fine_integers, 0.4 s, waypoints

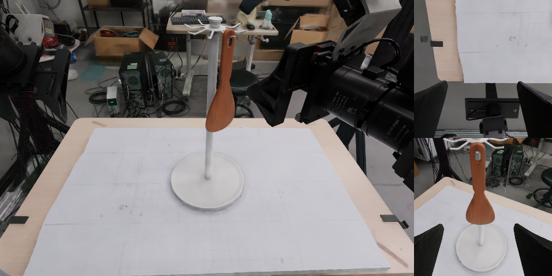R 242 -129 377, 87 50 0, 50 -87 -1, 86. L 277 269 295, 45 -1 -89, 0 -100 1, 86. Camera -91 -6 548, 77 -5 -64, -4 -100 3
24153,-12850,37740,-19219,-5017,-19230,8578,27701,26941,29531,30485,-27,7225,8629

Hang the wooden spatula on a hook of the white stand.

23950,-12734,37340,-19246,-5220,-19001,8675,27703,26926,29531,30505,-17,7215,8674
